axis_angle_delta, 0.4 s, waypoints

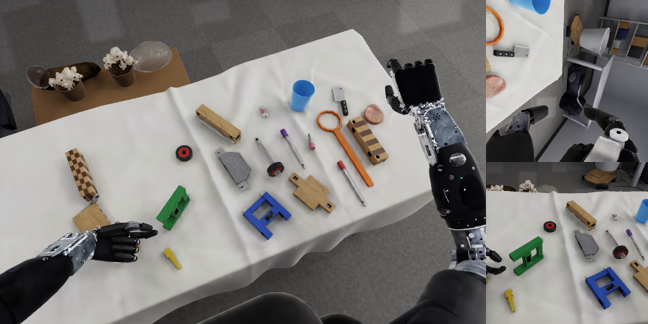R 442 -501 230, 83 -30 -47, 50 5 86, 42, tips 28 8 145, 17 72 142, 2 26 75, -14 30 76, -32 34 79. L 364 106 69, -20 -97 10, -6 -9 -99, 24, tips -16 25 140, -5 72 136, 6 33 70, 22 35 69, 39 39 69. Camera 125 -7 764, 41 -18 -89, -39 -92 1

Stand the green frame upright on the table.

right rotation: -0.07 -0.93 -0.37 0.1; gripper: 4.0; thumb: 0.0 -0.1 0.0; index: 0.0 0.0 0.0
left position: -2.8 0.7 5.8; rotation: -0.13 -0.79 -0.59 19.0; gripper: 3.1; thumb: 0.0 0.0 0.0; index: 0.0 0.0 0.0
